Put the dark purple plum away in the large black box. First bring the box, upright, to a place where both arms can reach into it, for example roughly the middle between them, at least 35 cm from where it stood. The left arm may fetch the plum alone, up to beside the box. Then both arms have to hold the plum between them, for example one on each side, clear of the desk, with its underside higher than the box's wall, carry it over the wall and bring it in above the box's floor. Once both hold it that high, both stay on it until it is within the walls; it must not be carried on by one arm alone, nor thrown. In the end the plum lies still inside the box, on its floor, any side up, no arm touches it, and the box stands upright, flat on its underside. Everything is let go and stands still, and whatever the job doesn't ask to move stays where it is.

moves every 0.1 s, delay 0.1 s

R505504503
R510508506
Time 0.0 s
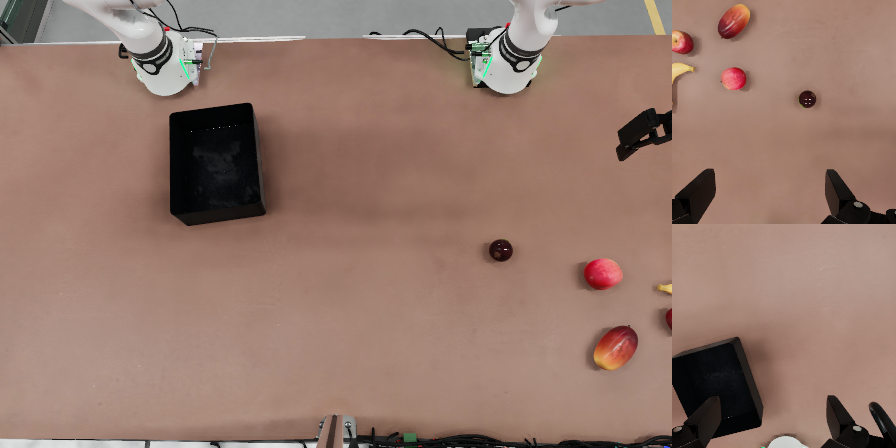C571 R352642330498600508401498510089e363596439 L620641326506600500400506498089e627595441

R521516513499499500500
R531522519499498500500
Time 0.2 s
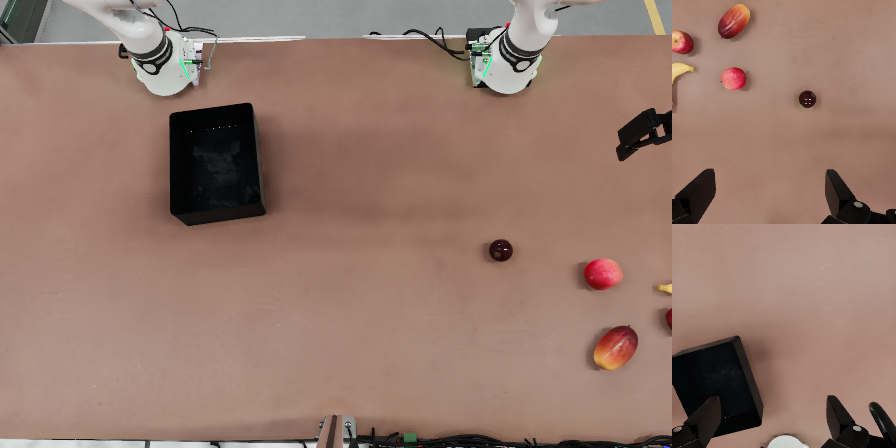C571 R354644330498600509400498509089e363596439 L620641326506600500400506498089e627595441

R544529530498498500500
R553535539497498500500
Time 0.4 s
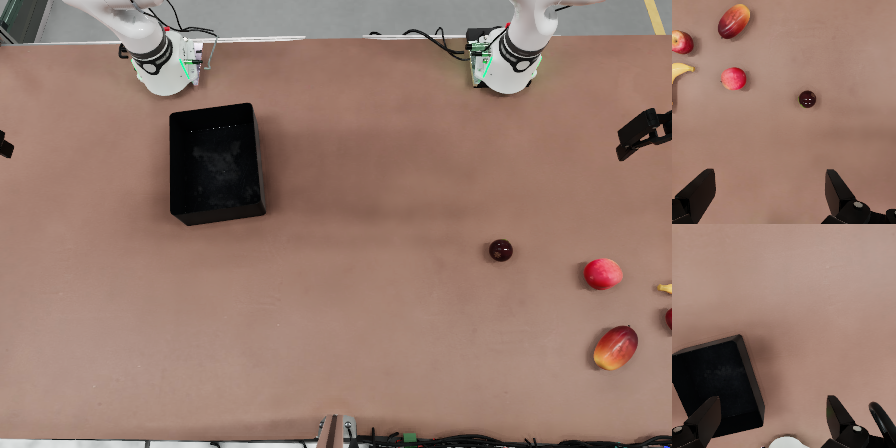C571 R359648331498600510400498507089e364595442 L620641326506600500400506498089e627595441

R560540546497497501460
R563544551496497500460
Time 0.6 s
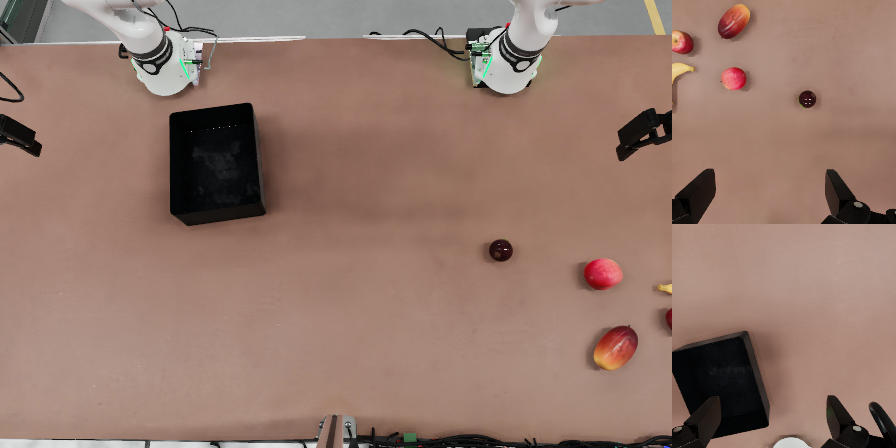C571 R368654336498600509400497505089e365594448 L620641326506600500400506498089e627595441

R564547553496497500461
R564548553496497500477
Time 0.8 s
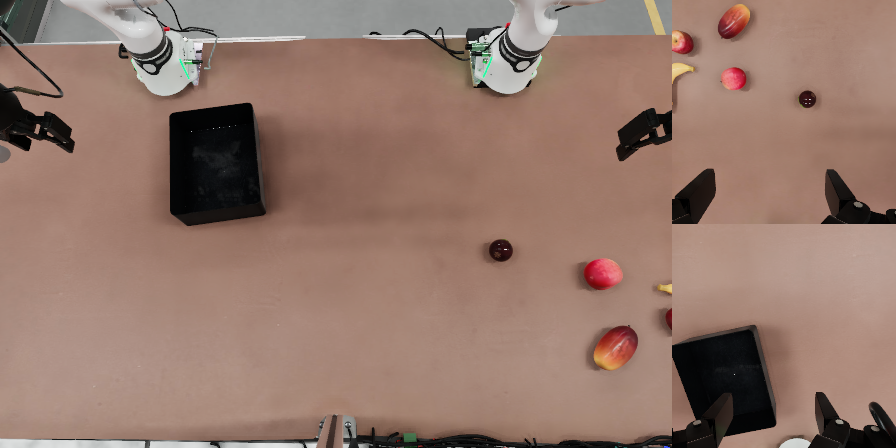C571 R378660342496600508400496502056e366593455 L620641326506600500400506498089e627595441

R563549552496497499494
R563548550496497499500
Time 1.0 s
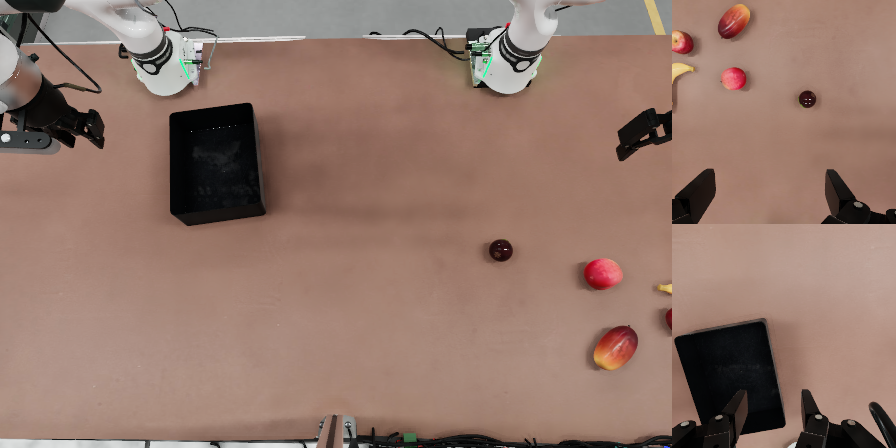C571 R388668349495600507400495499049e367593461 L620641326506600500400506498089e627595441

R562547548496497498500
R562546547496497498500
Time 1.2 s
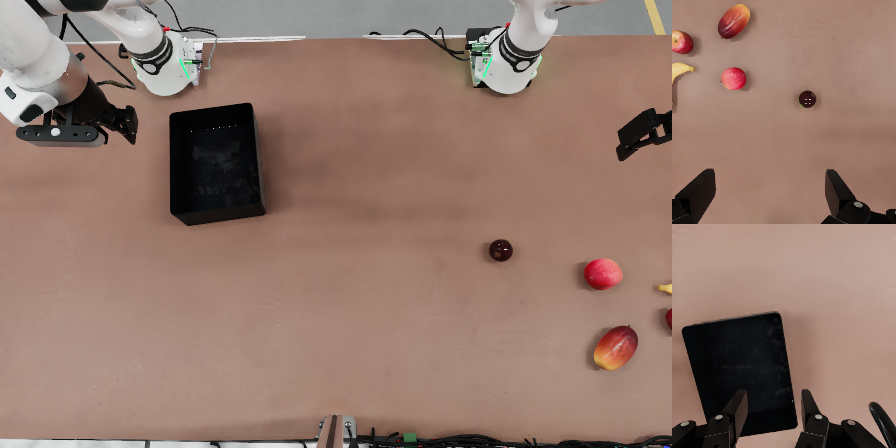C571 R398676355495600506400495497049e367593465 L620641326506600500400506498089e627595441

R562545547496497498500
R561545546497497499500
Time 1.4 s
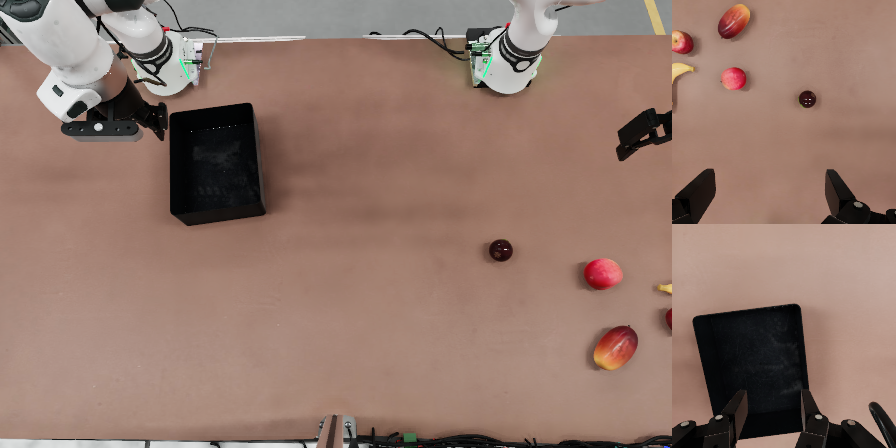C571 R408683362495600505400495494049e368594468 L620641326506600500400506498089e627595441

R561545545497497499500
R561545544497497499500
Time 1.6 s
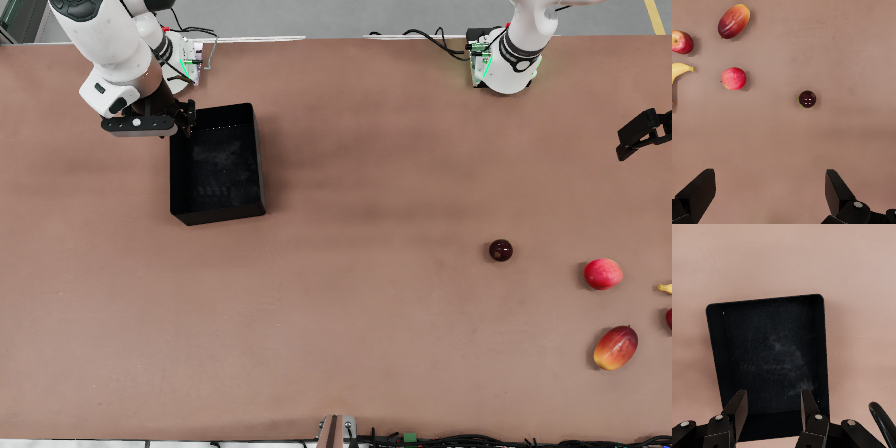C571 R418691368494600503401495491049e368594470 L620641326506600500400506498089e627595441

R558549541497497498500
R556553539497497498500
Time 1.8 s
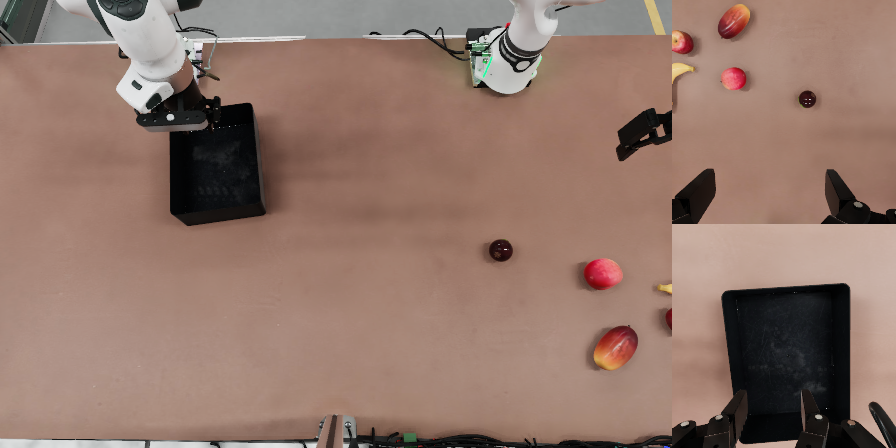C571 R427698375494600501401494488049e369594470 L620641326506600500400506498089e627595441

R548561532498498498500
R541567526499498499500
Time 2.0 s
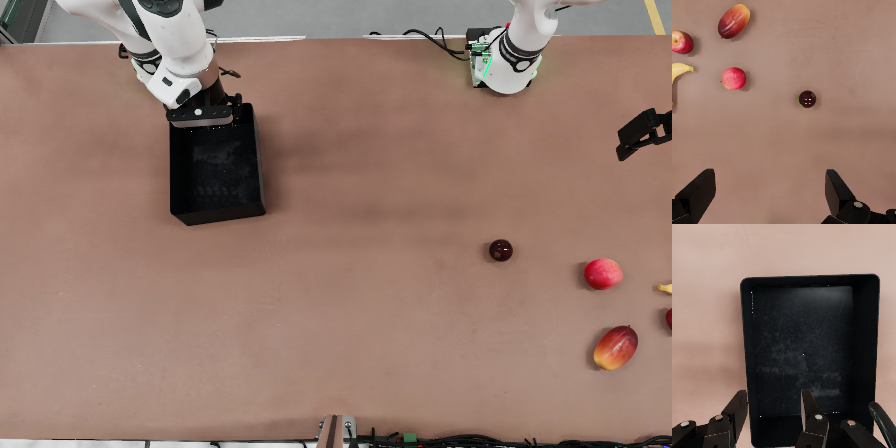C571 R435706380494600499401494485049e371594469 L620641326506600500400506498089e627595441

R529565517
R520560510
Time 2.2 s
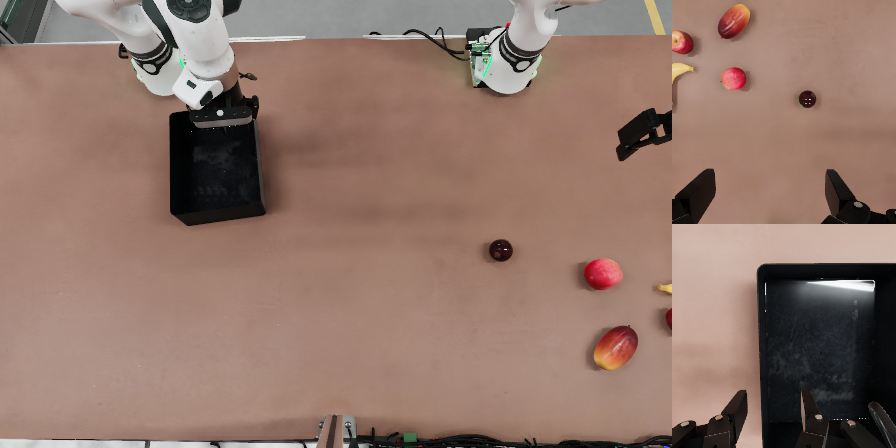C571 R440716384495600498401495484049e373594465 L620641326506600500400506498089e627595441

R511547502
R505536498
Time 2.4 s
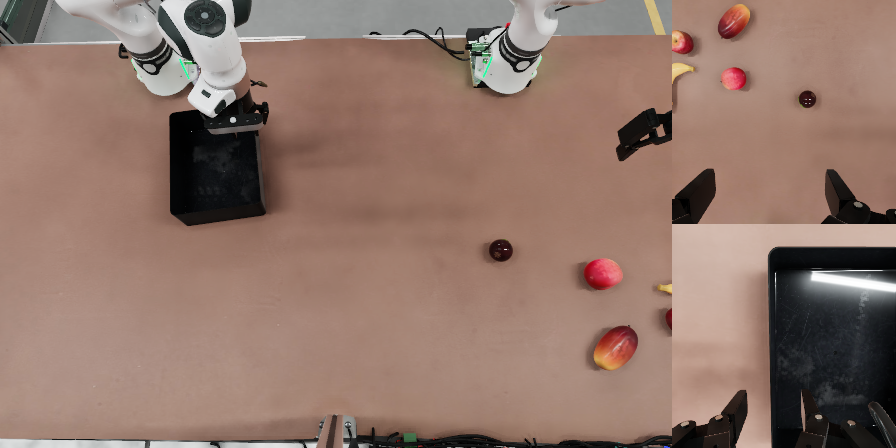C571 R442724386496600500401496484049e375594460 L620641326506600500400506498089e627595441

R502520496
R501509496
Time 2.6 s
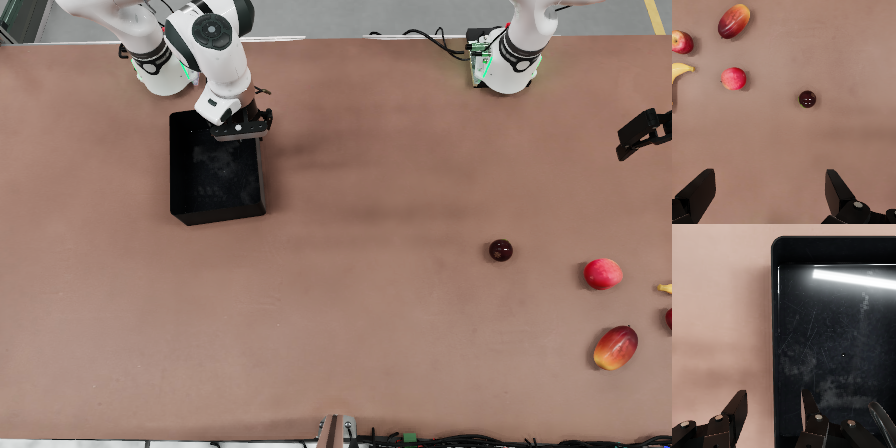C571 R443729386496600501401496484049e377594456 L620641326506600500400506498089e627595441

R499501496
R499498496
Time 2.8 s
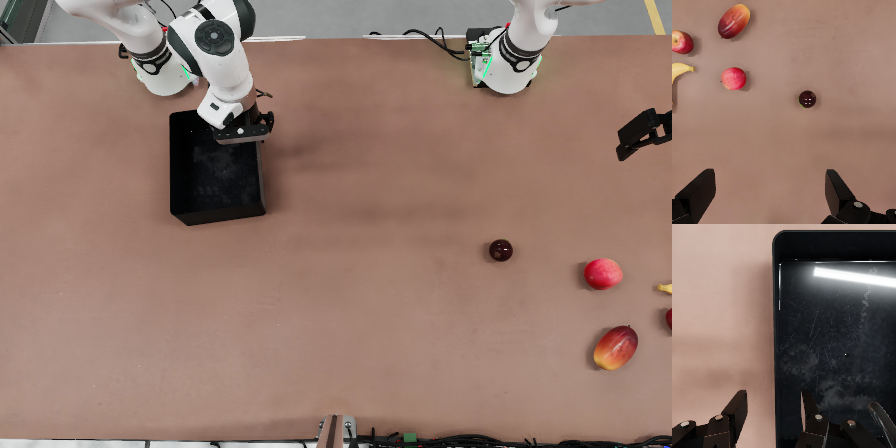C571 R443730386496600501401496484049e377594454 L620641326506600500400506498089e627595441

R499497495
R499497496
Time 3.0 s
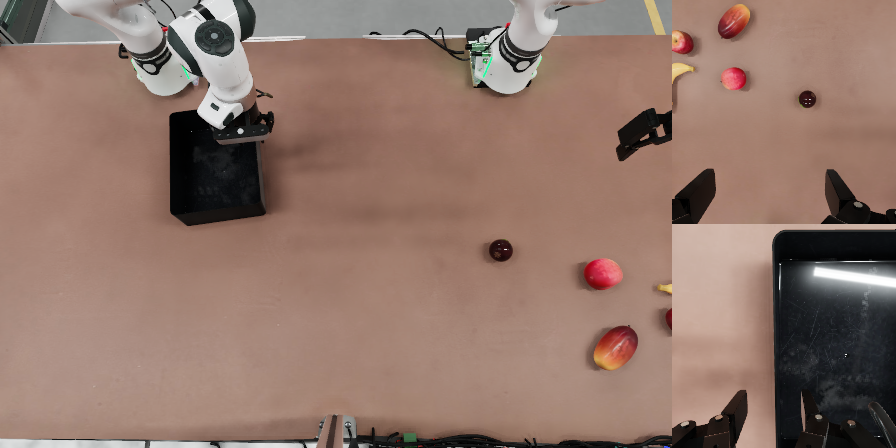C571 R443730386496600501401496484049e377594454 L620641326506600500400506498089e627595441

R499497496
R499498498
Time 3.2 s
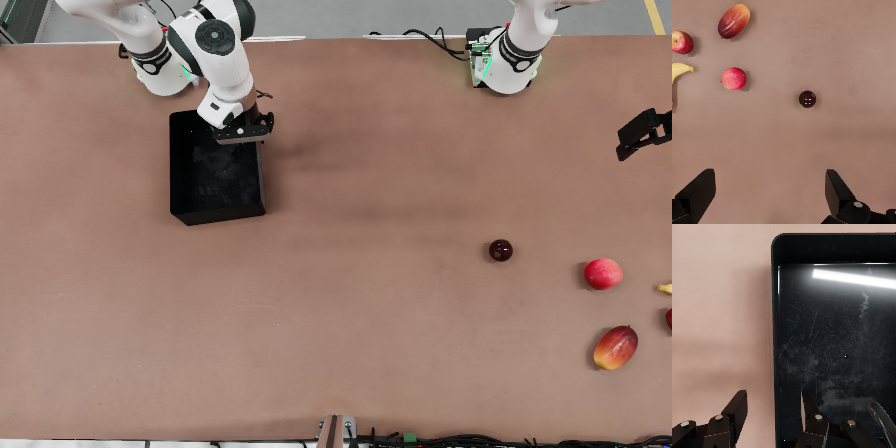C571 R443730385495600500401495485049e377594454 L620641326506600500400506498089e627595441

R499498498
R499498499
